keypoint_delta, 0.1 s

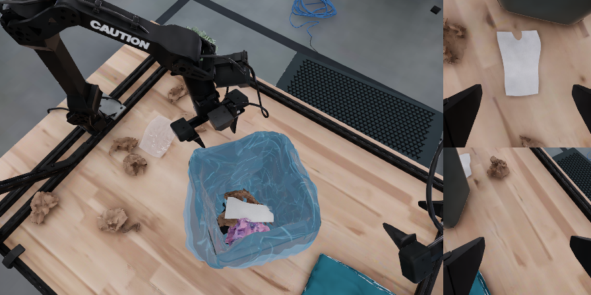R 323 516 94, -32 74 60, 88 0 47, 79. L -19 620 307, 22 91 -35, -85 0 -53, 79. Camera 710, -1 91 41, 100 1 0

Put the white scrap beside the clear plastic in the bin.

R500500500496500498504500502 L500502499497500497504501503
